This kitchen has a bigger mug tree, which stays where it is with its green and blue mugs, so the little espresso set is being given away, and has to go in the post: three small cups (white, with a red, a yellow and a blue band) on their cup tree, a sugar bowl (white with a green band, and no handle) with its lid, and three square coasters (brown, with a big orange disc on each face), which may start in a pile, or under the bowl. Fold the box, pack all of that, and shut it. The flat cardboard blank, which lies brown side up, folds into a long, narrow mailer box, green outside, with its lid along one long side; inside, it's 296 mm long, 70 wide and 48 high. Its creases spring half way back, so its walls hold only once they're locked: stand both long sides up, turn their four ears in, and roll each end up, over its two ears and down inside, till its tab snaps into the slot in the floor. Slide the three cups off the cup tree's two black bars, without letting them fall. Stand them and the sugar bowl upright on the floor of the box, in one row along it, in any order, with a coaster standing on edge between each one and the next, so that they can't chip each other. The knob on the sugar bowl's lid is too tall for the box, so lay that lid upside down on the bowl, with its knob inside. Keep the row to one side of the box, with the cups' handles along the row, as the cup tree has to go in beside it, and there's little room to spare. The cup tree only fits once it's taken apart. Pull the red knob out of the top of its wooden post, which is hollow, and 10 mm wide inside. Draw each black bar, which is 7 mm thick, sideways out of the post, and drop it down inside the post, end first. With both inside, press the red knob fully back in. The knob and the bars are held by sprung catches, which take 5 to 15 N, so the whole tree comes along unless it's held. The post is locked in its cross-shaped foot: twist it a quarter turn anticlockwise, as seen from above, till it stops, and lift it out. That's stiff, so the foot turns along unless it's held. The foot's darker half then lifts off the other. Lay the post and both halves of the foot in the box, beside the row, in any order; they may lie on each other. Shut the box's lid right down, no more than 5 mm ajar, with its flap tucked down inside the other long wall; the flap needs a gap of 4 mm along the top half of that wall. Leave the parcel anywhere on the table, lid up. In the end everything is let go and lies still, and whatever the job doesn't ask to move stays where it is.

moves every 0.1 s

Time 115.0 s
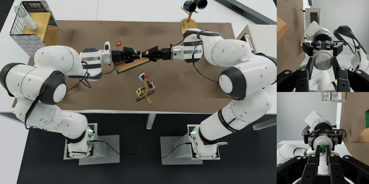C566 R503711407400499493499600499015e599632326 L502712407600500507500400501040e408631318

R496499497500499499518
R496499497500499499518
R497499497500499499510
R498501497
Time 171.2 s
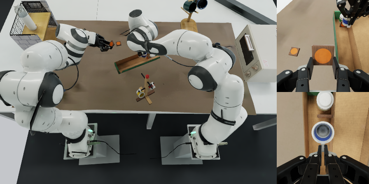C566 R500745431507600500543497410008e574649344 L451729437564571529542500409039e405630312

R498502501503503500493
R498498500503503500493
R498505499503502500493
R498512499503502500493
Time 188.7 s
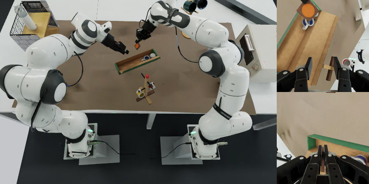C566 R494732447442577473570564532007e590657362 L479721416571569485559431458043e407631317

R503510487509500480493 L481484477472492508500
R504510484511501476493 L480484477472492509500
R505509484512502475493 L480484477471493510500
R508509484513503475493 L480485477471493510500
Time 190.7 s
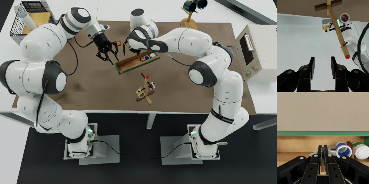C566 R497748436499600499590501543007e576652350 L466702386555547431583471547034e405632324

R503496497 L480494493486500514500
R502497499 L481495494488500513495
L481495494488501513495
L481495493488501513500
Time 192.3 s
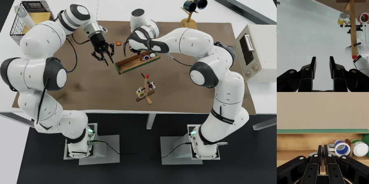C566 R498747435500600500591500542007e576651349 L459699381546541422586500551029e404633328

R498501501
R498500501 L501500498
R498500501 L501500498
R498499501 L501500498
R498499501
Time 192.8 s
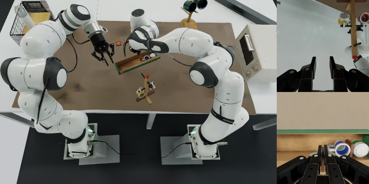C566 R498747435500600500591500542007e576651349 L459699381546541421586500551029e404634328

hold
hold
hold
hold
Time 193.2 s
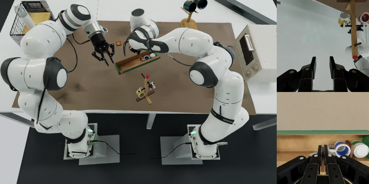C566 R498747436500600500591500542007e576651349 L460699381546541421586500551029e404634328

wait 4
R501507499
R502515499
R502522499
R502527499
R503527500
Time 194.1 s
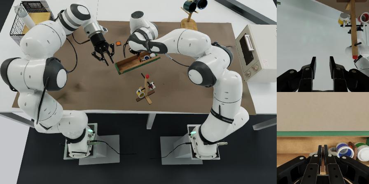C566 R497751435500600499591501542007e575653351 L459699381546542422586500551029e404633328

R504524499
R506519499
R508515499
R508509499
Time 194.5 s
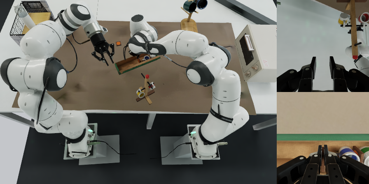C566 R497758435499600498591502542007e574655352 L459699381546542422586500551029e404633328

R508505499
R508502499
R507502499
R507501498
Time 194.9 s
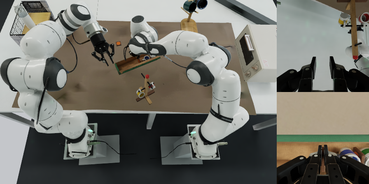C566 R497759435499600498591502542007e574655352 L459699380546542421586500551029e404633328

R507499498
R506496498
R505495498
R504496498
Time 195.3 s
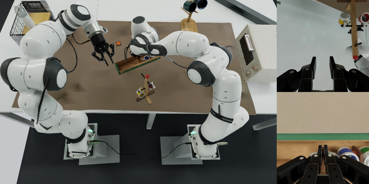C566 R498759435499600499591501542007e575654352 L459699380546541421586500551029e404633328

R503500499
R503503499
R502506500
R502506500
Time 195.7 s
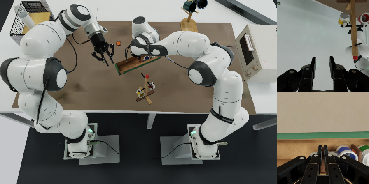C566 R499759434499600499591501542007e575653351 L459699381546542422586500551029e404633328

R502506500
R503506500
R503505500
R503505499
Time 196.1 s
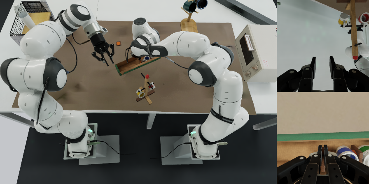C566 R500760434499600499591501542007e576653351 L459699381546542422586500551029e404633328

R503505499
R502504500
R501503501
R500502501
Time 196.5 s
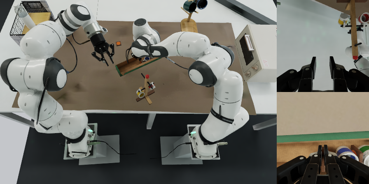C566 R501761433499600499591501542007e576652351 L459699381546542422586500551029e404633328

R500501502
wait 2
R500501501500500499514
R499501501500500499514
R499501501500500499514
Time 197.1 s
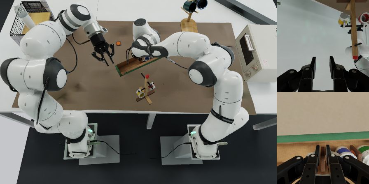C566 R501761433500600500591500542019e576652351 L459699381546542422586500551029e404633328

R499501500500500500505
hold
R498501500
R498501500
R498501500
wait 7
R499496501
R499491501
R499486501
R500482501
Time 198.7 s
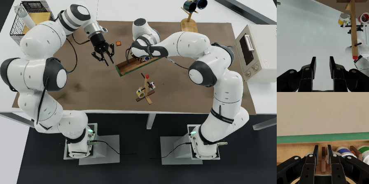C566 R500760434500600500590500543021e576652350 L459699381546542422586500551029e404633328

R501473500
R502465498
R508462500498501502500 L514507500
R513462501496500506500 L527514500
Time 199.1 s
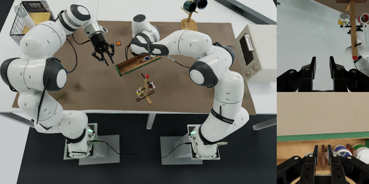C566 R500753435499600501591500542021e577651350 L460700381546542422586500551029e404633328

R518465502494500509500 L540520499
R524468504492499513500 L548523498
R528471505491498515500 L551524498497500500500
R530474505491498516500 L551524500496499501500
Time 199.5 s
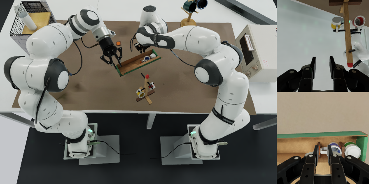C566 R506745439488599495591513540021e582648349 L472707380546544423587498550029e407634329

R531475503491498517500 L551523501496499501500
R530475501491498517500 L550522502496499501500
R529475499491497517500 L551521502496499501500
R528474499492497518500 L551521502495499501500
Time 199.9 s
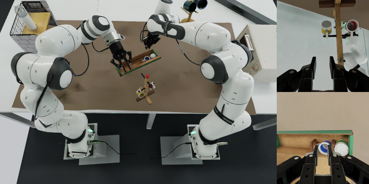C566 R515740443472595487587531538021e589647350 L484714379546544423587498550029e409636333

R527473500492497518500 L552520503495499501500
R527473501492498518500 L552520504496499501500
R526472503492498518505 L553519505496499501500
R525471505493498519505 L554518506496499501500
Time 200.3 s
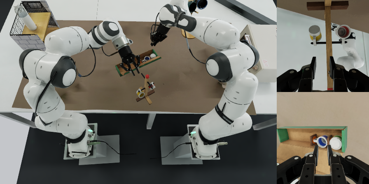C566 R524734445458588479581547535023e595646351 L497722377546544423587498550029e412638338

R522470507493498519500 L553517506496499501500
R514476505495498515500 L541511507496499501500
R512477506495497515500 L536508504496499500500
R510479507496497516500 L531506503496499500500
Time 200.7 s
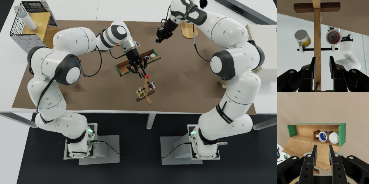C566 R531728447447581474575558531026e600646352 L506727377545544423587498550029e415641343

R509479509496497516500 L529505501496498500500
R510482511496498515500 L528504500496499501500
R507484510497498513500 L525502501496499501500
R501488508498498510500 L522501499496499501500
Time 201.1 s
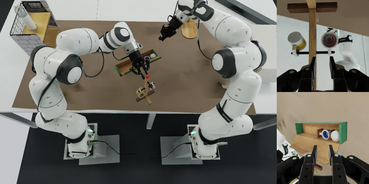C566 R535725449440575471569566528026e603648354 L510729376545544422587498550029e417642344

R497491505499498508500 L520501499496498501500
R494492503500498507500 L519501498496498501500
R494492502501498506500 L519501496496498501500
R495492502501498506500 L518502494496498501500
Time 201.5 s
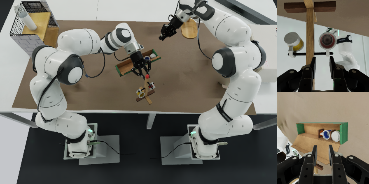C566 R535725449439573470568568528026e604648356 L512730375545544422587498550029e417643344

R496492502501498506500 L518502493496498501500
R498493502500498505500 L516502495496498501500
R499496502500499503500 L514501496496498501500
R500499502 L512500498496498501500
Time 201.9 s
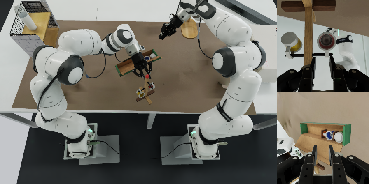C566 R535723450436571470565570530026e604649356 L513731373545544422587498549029e418643344

L512500499496498501500
L511499499496498501500
L511499499496498501500
L510500499497499500500
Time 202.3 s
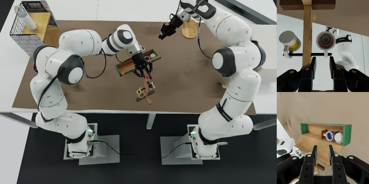C566 R534723450436571470564571530026e604649356 L515731373546543422586500551029e418643345

L508500501
L505499502
L503498503
L502497504
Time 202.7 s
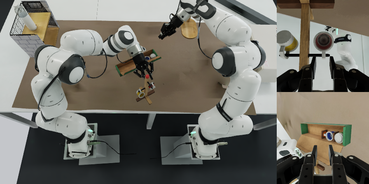C566 R534723450436571470564571530026e604649356 L516731373546542422586500551029e418644346

L501497502
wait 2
L498500499
L498500499
L498500499
L498500499
L498500499
L498500499
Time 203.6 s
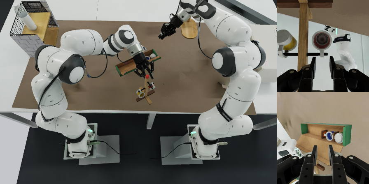C566 R534723450436571470564571530026e604649356 L517731373546541422586500551029e419644346

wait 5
L501503495501499501500
L504506490502498502500
L506507487502498502500
L508509485502497502500
L507509486502497502500
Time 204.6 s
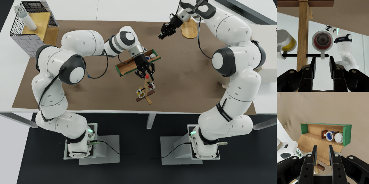C566 R534723450436571470564571530026e604649356 L518731371545542421586501550029e419644346

L506507487502496501500
L504505491502496501500
L503503494502496501500
L502501495502496501500
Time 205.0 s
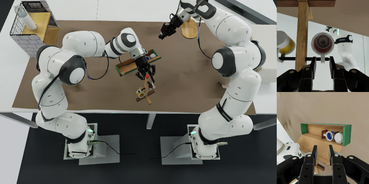C566 R534723450436571470564571530026e604649356 L519733369545542421586501550029e420644345

L502501496502496501500
L502501496502496501500
L502501496502496501500
L500500495502497501471
L499499496502498500471
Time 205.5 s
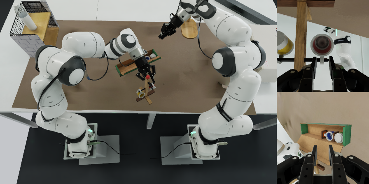C566 R534723450436571470564571530026e604649356 L519733368547543423585501553019e419643344

L499499497502499500474
L499499499501500500491
L500500500500500500493
L501501501500500499493
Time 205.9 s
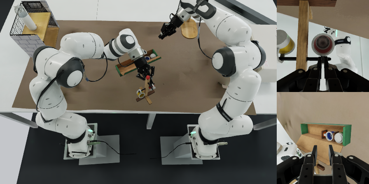C566 R534723450436571470564571530026e604649356 L519733368548544424585501553007e419641342

L501501501499500499493
L501501501
hold
L501501502
L501501502
L501501502
L501501502
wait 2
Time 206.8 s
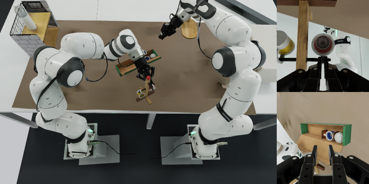C566 R534723450436571470564571529026e604649356 L519733367548544424584501554007e419642342

L499497504
L498495506
L500494508
L501494509
L505495509
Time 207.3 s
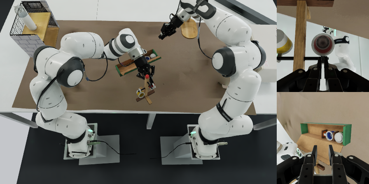C566 R534723450436571470564571529026e604649356 L520733369549544424584500554007e419642343

L508496510
L511497510
L513498510
L515497513
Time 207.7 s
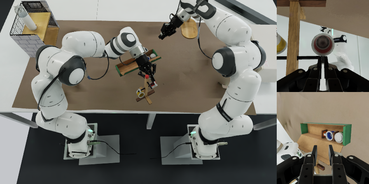C566 R534723450436571470564571529026e604649356 L522732372550543425584498555007e420644345

L515496516499502502493
L512489520502503502493
L508483523505504501493
L498470517512507500493
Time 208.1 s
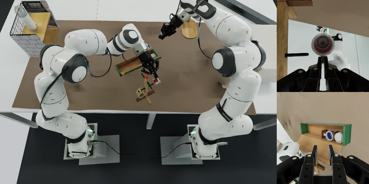C566 R534723450436571470564571529026e604649356 L527730377551542425584495554007e421646348

L490459511518510498493
L477459505522512496493
L466462501525513495493
L453475500526514495493
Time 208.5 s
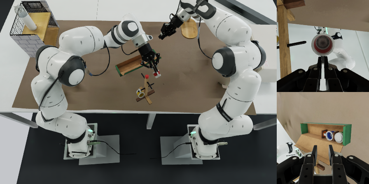C566 R534723450436571470564571529026e604649356 L524718382548553430587479544007e419642343

L443487500525513496493
L448498498519510498493
L446503497518510499493
L444505497519512499493
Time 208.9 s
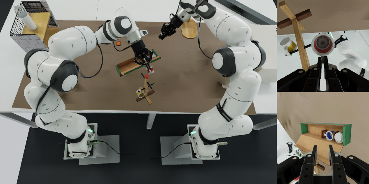C566 R534723450436571470564571529026e604649356 L513716384545563437589466529007e415637334

L451504497516510500493
L448502498518511499493
L444502498519512499493
L450502497517511500493
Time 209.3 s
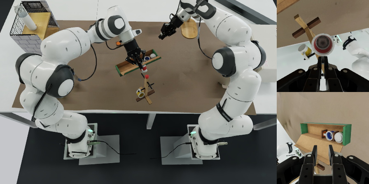C566 R534723450436571470564571529026e604649356 L503716385542569442590459516007e413634328

L448502498518511500493
L445502498519512500493
L452502498517511501493
L449502499518511501493
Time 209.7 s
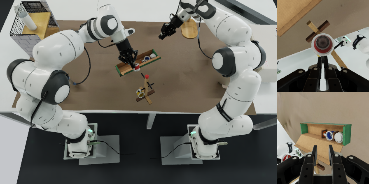C566 R534723450436571470564571529026e604649356 L490716387539576448589454498007e410632319

L446503501520512501493
L452503500518511502493
L451503500517511502493
L452502499517511502493
